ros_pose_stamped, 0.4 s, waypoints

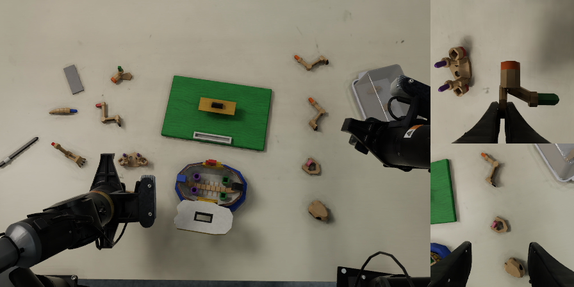R 239 -252 193, 34 17 -92, -30 -91 -28, 49. L 186 187 63, 39 -3 -92, -92 2 -39, 5. Camera 7 -7 865, 33 1 -94, 0 -100 -1
right_pose: {position: {x: 0.2394, y: -0.2524, z: 0.1934}, orientation: {x: -0.964, y: 0.177, z: -0.157, w: 0.119}}
right_gripper: {position: 0.0491}
left_pose: {position: {x: 0.1860, y: 0.1868, z: 0.0630}, orientation: {x: -0.685, y: 0.701, z: -0.149, w: 0.131}}
left_gripper: {position: 0.0054}

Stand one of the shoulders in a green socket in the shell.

right_pose: {position: {x: 0.2379, y: -0.1534, z: 0.1978}, orientation: {x: -0.873, y: 0.413, z: 0.030, w: 0.256}}
right_gripper: {position: 0.0479}
left_pose: {position: {x: 0.2086, y: 0.1294, z: 0.1377}, orientation: {x: -0.417, y: 0.846, z: -0.227, w: 0.245}}
left_gripper: {position: 0.0000}
